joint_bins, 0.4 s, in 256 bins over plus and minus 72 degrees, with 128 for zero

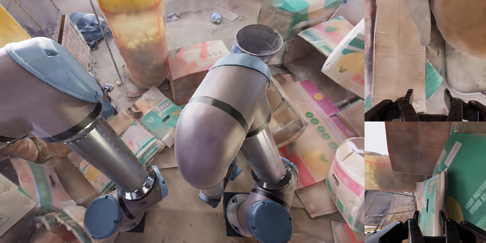R joints -29 -129 -156 -93 -71 95, 374 -23 149, 71 64 -28, -19 -20 -96, 40. L joints -55 -114 -124 -23 93 76, 502 450 179, 12 13 -98, 64 74 18, 60. Camera 72 -2 938, 43 3 -90, 3 -100 -2

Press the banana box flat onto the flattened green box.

128 128 128 128 128 128 255 125 148 137 89 126 125 255
